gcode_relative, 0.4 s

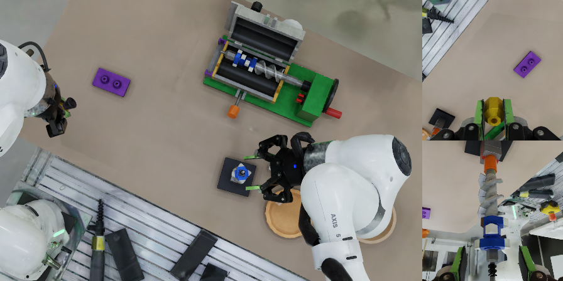R 365 -42 225, -34 58 -74, -87 -50 1, 58. L 303 356 344, 0 0 -100, 72 70 0, 23. Camera 275 16 1325, 10 5 -99, 44 -90 0

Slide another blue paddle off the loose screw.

T1 G91 G1 X-4.3 Y6.0 Z-8.3
T2 G91 G1 X0.0 Y0.0 Z0.0 A0.0 B0.0 C0.0 S0.0
